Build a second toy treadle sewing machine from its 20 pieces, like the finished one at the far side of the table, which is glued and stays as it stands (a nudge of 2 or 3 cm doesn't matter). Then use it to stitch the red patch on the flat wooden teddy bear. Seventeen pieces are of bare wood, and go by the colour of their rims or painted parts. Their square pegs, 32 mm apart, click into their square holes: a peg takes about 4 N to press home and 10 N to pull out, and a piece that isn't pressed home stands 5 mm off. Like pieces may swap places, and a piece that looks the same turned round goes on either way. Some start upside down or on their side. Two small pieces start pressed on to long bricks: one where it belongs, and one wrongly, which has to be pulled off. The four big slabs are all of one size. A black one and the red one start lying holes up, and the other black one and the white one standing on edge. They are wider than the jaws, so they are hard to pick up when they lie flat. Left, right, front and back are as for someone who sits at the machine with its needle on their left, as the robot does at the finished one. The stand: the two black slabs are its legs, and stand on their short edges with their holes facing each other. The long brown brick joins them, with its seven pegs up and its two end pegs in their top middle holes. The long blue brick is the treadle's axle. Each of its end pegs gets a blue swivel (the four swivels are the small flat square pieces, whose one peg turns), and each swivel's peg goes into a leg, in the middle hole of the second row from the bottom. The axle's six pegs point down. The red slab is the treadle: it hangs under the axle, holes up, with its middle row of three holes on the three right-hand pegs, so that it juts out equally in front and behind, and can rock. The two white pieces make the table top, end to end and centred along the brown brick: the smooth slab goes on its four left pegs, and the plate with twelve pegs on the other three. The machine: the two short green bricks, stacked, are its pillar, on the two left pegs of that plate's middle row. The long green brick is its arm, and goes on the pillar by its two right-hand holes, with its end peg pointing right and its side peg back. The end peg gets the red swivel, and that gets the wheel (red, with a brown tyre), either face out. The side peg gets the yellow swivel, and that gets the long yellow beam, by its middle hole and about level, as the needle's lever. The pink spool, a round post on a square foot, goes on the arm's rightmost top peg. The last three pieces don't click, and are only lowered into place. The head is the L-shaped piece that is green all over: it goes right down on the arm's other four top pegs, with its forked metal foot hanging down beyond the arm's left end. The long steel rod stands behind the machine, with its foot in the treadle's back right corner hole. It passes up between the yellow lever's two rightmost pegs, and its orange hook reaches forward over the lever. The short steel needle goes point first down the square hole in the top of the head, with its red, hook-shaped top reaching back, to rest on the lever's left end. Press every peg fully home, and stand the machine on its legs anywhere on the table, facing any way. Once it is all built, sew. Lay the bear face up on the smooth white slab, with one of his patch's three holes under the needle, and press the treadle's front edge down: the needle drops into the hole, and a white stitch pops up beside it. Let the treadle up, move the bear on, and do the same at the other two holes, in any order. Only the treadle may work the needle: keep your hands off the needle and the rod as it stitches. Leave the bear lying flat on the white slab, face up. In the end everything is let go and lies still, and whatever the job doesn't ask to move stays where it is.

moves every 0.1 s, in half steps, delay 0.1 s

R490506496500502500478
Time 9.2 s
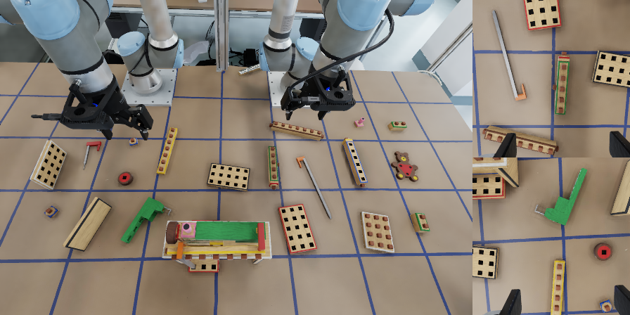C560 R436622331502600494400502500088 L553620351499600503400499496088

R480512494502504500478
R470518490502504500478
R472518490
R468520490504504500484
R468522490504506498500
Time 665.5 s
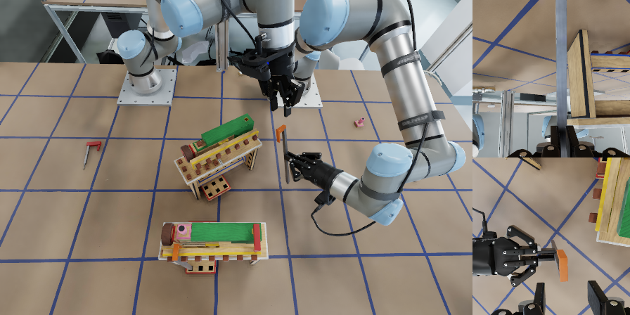C560 R537616353522594475438534571044 L549656344440539570424499436010

L490494500506498504491
L490494502506498504491
L492494502506498504491
L494494500
L496494500
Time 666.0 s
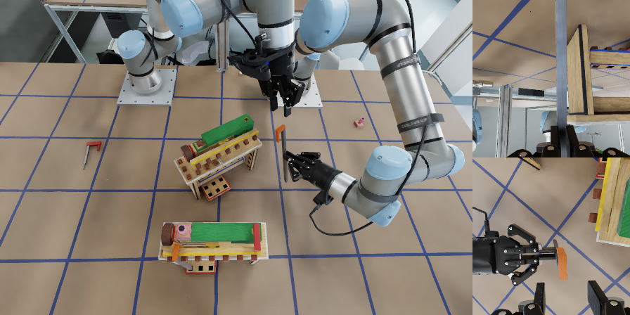C560 R537616353522594475438534571044 L548655344439535571424500435010

L498496500
hold
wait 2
R504512498
R506520496
R508530494
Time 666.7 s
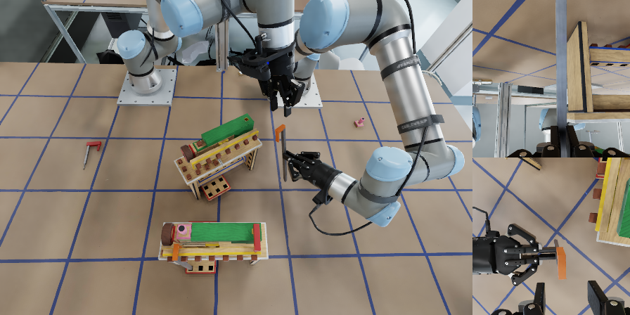C560 R538616353523594474439534571044 L548655344438534571424500434010

R508532494
R508534494
R508532494
R508532494
R506532494
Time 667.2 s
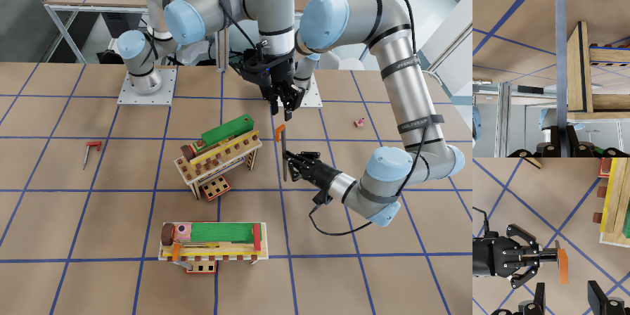C560 R539620352523594474439534571044 L548655344438534571424500434010

R506530496
R506528496
R506526496
R506524496
R504522496
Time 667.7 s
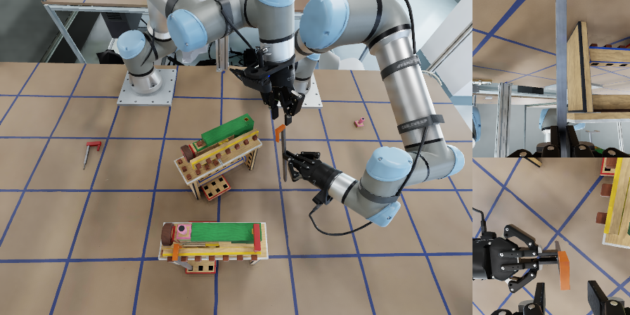C560 R539623351523594474439534571044 L548655344438534571424500434010

R504522498
R504518498
R502518498
R502516498
R502516498
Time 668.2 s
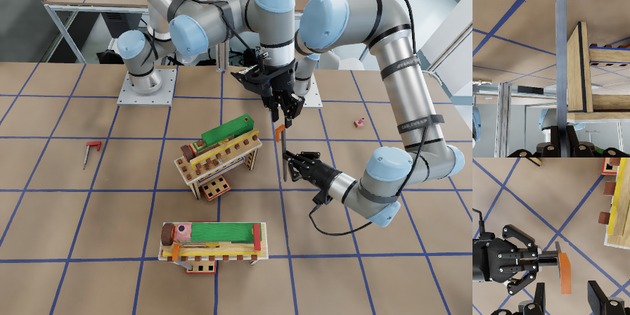C560 R540626351523594474439534571044 L548655344438534571424500434010

R502516498
R502514498
R502514498
R502514498
R502514498
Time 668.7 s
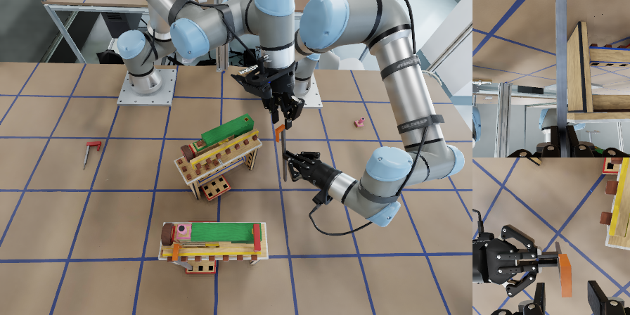C560 R540627350523594474439534571044 L548655344438534571424500434010

R502514498
R502514498
R502514498
R502514498
R502514498
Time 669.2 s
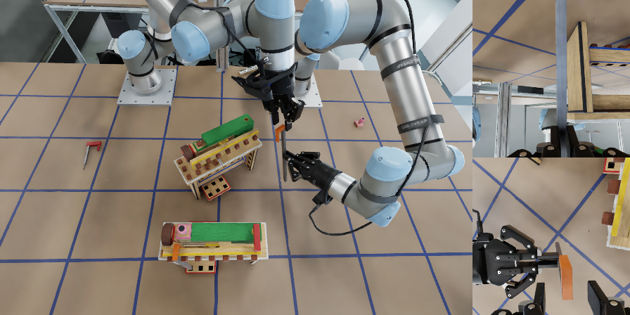C560 R541628350523594474439534571044 L548655344438534571424500434010

R502512500
R500510500
R500508500500500502460
R500508500500500502460
R500506500500500502460
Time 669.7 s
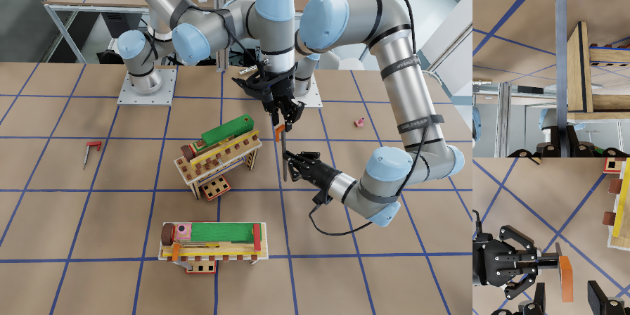C560 R541629350522594474439534571044 L548655344438534571424500434010

R500504502
R500502502500500500463
R500500502500500500477
R500500500500500500489
R500500500500500500489
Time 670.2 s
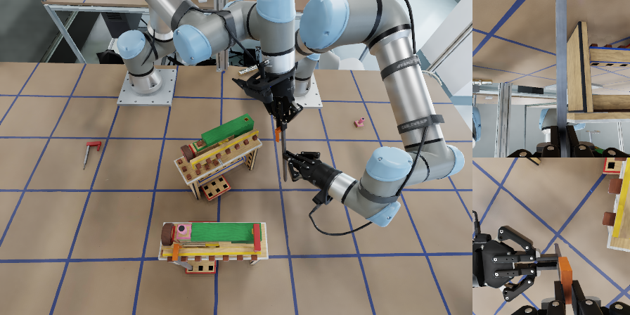C560 R541629350522594474438534571011 L548655344438534571424500435010

R500500500500500500489
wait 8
L498500500500500500527
L498500500500500500527
L498500500500500500527
L498500500500500500527
L500500500500500500519
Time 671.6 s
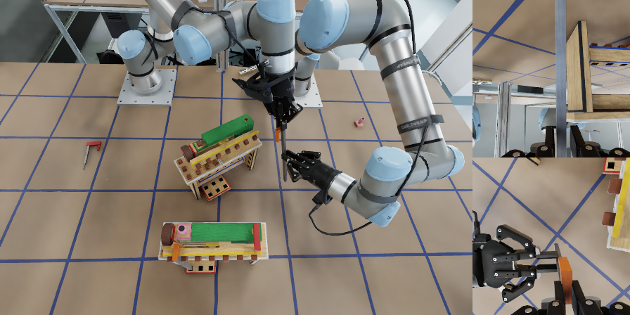C560 R541630350522594474438534571011 L548655344438534571425500434026

hold
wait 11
R494492506502506498490 L508496490
R488484512504510498490 L516492482
R482478516506516498490 L522488474
R480480518506516498490 L522490474
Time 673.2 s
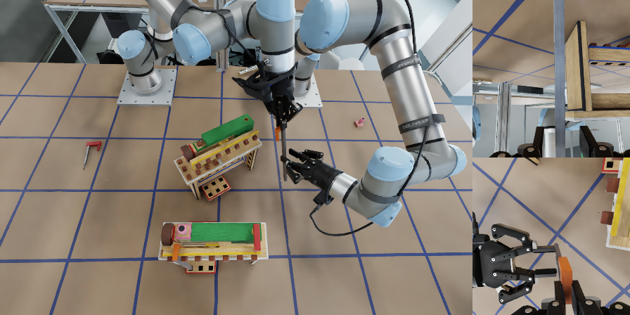C560 R540628351522594474440534573011 L549654343438535571425500434038

R478478514506518498490 L528492478500498498500
R476478510506518500490 L534494482498498496500
R474476508506520500490 L540494486498496494500
R472474506506520500490 L544496486498496494500
R472472504506522498490 L546496488498494492500
